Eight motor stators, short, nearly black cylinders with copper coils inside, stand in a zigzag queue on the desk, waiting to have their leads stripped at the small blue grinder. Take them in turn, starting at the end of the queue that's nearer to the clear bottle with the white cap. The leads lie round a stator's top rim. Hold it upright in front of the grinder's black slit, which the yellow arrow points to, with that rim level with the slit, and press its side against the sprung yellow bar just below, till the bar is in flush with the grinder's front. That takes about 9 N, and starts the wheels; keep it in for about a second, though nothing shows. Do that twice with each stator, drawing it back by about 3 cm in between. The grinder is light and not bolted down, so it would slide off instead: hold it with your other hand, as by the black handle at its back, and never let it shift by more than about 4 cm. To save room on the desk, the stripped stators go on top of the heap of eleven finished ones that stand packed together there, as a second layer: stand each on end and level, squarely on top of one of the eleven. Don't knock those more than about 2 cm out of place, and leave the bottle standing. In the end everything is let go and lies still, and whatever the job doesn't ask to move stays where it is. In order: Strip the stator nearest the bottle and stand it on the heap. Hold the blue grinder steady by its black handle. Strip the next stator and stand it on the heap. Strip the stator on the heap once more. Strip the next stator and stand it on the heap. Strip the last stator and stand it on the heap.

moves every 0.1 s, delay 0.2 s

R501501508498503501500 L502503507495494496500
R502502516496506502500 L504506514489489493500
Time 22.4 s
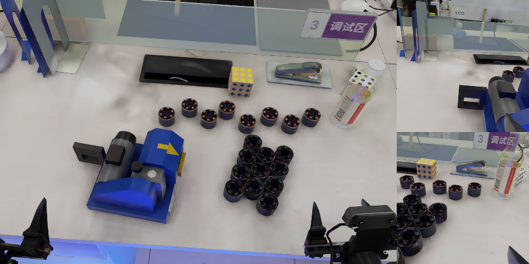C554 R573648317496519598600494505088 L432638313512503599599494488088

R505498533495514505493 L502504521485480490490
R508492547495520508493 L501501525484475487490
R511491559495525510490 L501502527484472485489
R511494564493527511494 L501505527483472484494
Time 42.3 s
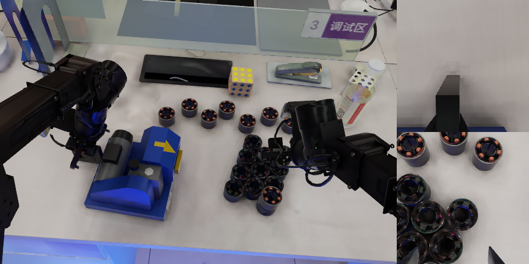C554 R559657353497584554599496511056 L445667355469595505516500599014

R517509551496466501500 L512505496498501495490
R512513538495470501500 L512504496498502495490
R508515527496473501500 L512505496498502495490
R501516511496480502500 L512505496498501495490
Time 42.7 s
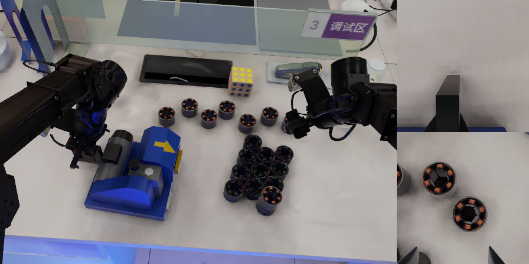C554 R569661376479586545588497547056 L445667355469595505516500599014

R495514502498485503500 L512505496498501494490
R493507499499491503500 L512504496498501494490
R494501500500496503500 L512505496498501495490
R495498500500498503500 L512505496497501495490
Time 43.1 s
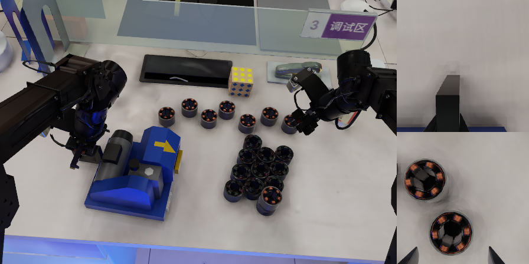C554 R571667381470589536576500564056 L445667355469595505516500599014

R495498500500498503500 L512505496497501495490
R495497500500498503500 L512504496498501495490
R495498499500498503500 L512504496498501494490
R497499499 L511505496498502495490
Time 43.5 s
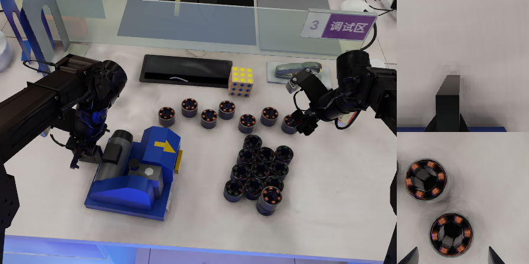C554 R571667381470588535575500566056 L445667355469595505516500599014

L512505496498502495490
L512504496498501494490
L511505496497501495490
L512505496497501495490
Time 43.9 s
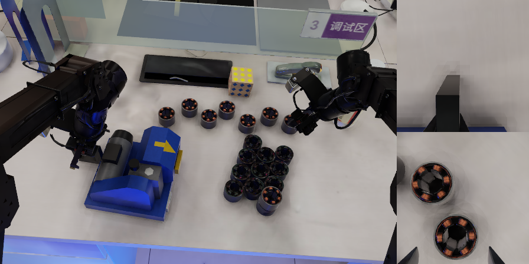C554 R570667381467588535575501567056 L445667355469595505516500599014

L512504496497501495490
L512505496498502494490
L511505496498502494490
L512505496498501495490
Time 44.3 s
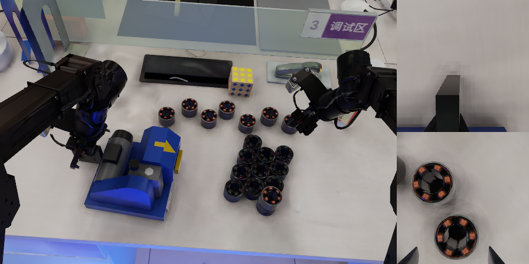C554 R570667381467588535574501567056 L445667355469595505516500599014

L512504496497501495490
L511504496497501495490
L511504496498501495490
L511505496498501495490
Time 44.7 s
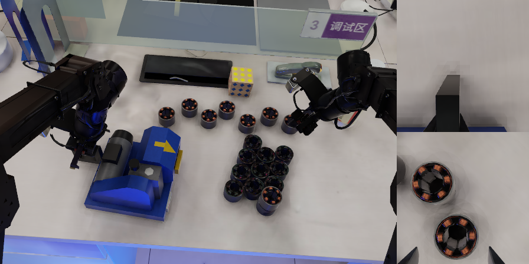C554 R570667381467588535575501567056 L445667355469595505516500599014

L511505496498501495490
R497506504 L511505496498501495490
R494512507 L511504496498501495490
R494518507 L511504496498501495490
R494521507 L511505496498501495490
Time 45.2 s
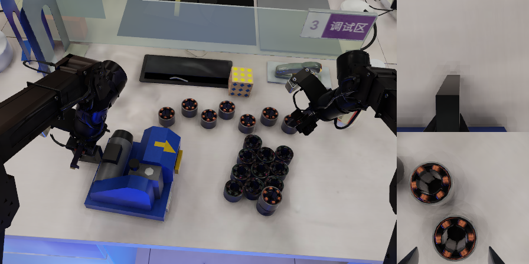C554 R570668381467588534574502567056 L445667355469595505516500599014

R497519505 L511505496498501495490
R499517502 L511504496498501495490
R500509501501501500472 L511504496498501495490
R501503502501501499472 L511505496498501495490
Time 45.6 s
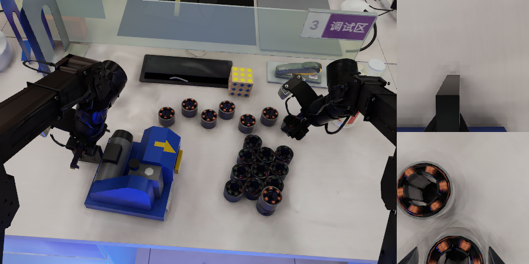C554 R568675383466588534574502567056 L445667355469595505516500599014

R500501500500501500484 L511504496498501495490
R500501500500501500485 L511505496497501495490
R499501500500501500485 L511505496497501495490
R499501500500501500485 L511504496498501495490
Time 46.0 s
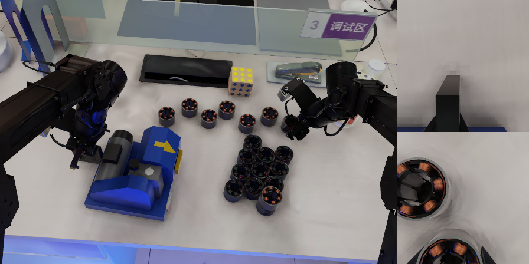C554 R568677383467588535574501567044 L445667355469595505516500599014

R500493500 L511504496498501495490
R500485500500499499490 L511505496498501495490
R498474496500495499490 L511505496498501495490
R495463494501491500490 L511504496498501495490
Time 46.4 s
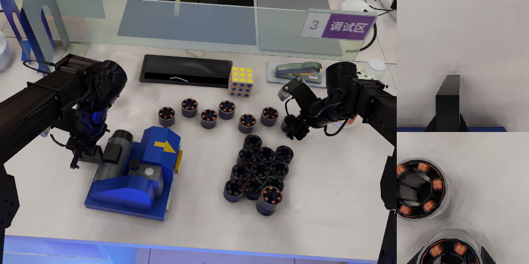C554 R568676383467588534575502567044 L445667355469595505516500599014

R485466480502488501490 L511504496498501495490
R474473467502485501490 L511505496498501495490
R460482458501483501490 L511504496498501495490
R450485457502481502490 L512504496498501495490
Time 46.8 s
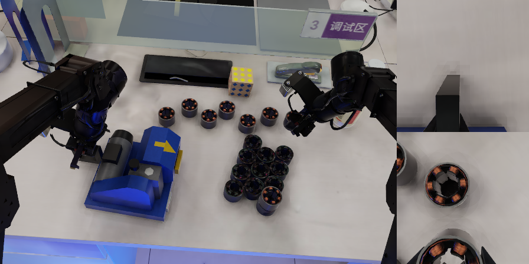C554 R566667378465589530568502573044 L445667355469595505516500599014

R445487458502481502490 L511505496497501495490
R444487462503481502490 L511505496497501495490
R444489464503481502490 L512504496498501495490
R445490463503481502490 L511504496498501495490
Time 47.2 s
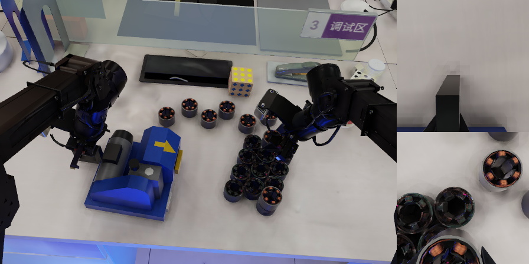C554 R548664360459589520549503587044 L445667355469595505516500599014

R443494468502482502490 L511505496498501495490
R441497473502483502490 L511505496498501495490
R448499484502486502490 L511504496498501495490
R457501492501490501490 L511504496498501495490
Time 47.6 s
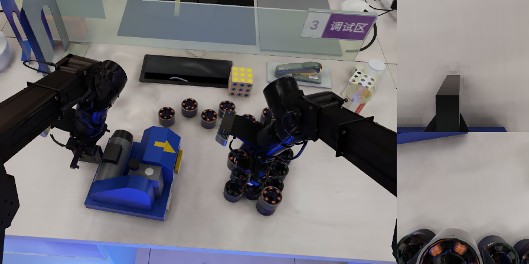C554 R527663346454588511527502596044 L445667355469595505516500599014

R471500500501496501490 L511505496498501495490
R479497504 L511505496498501495490
R489496505 L511504496498501495490
R496496505 L511505496498501495490
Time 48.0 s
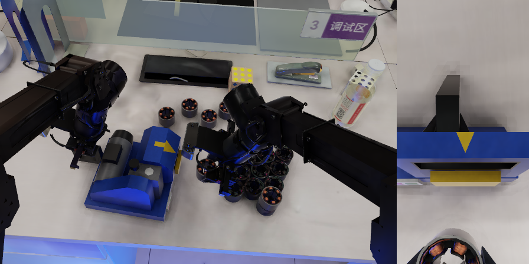C554 R512664341453588505515503599044 L445667355469595505516500599014

R498497503 L511505496498501495490
R498497503 L511504496498501495490
R499497502 L511504496497501495490
R499498501 L511505496497501495490
